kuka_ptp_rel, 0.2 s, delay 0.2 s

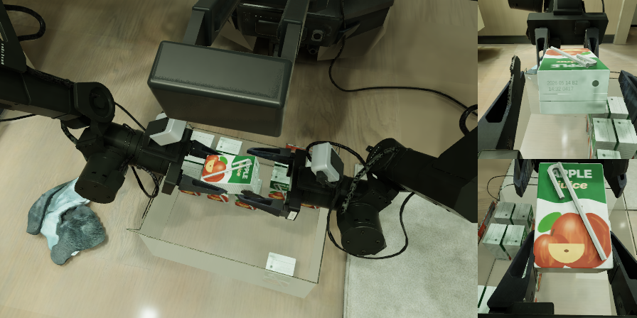R joints 26 93 -49 -35 47 -81, 281 -51 238, -2 96 -29, 100 2 0, 51. L joints -30 108 -53 -63 -64 66, 279 1 255, 3 -100 7, -100 -3 1, 80. Camera 556 42 768, -50 -11 -86, -21 98 0

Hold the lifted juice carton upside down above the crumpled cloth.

R: PTP_REL {A1 0.04, A2 -0.02, A3 0.01, A4 -0.06, A5 -0.04, A6 0.01}
R: GRIP(35.0)
L: GRIP(79.8)
